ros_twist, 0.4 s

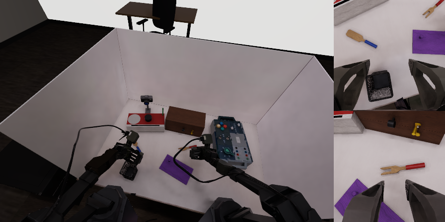R 323 -137 169, 62 31 -72, 24 -95 -21, 29. L 243 198 217, 43 -23 -87, -39 -92 5, 69. Camera -66 26 987, 63 3 -78, 9 -100 3

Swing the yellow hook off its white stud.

right_twist: {linear: {x: 0.107, y: 0.010, z: -0.079}, angular: {x: -0.10, y: -0.17, z: -0.32}}
right_gripper: {position: 0.028}
left_twist: {linear: {x: 0.000, y: 0.000, z: 0.000}, angular: {x: 0.00, y: 0.00, z: 0.00}}
left_gripper: {position: 0.069}
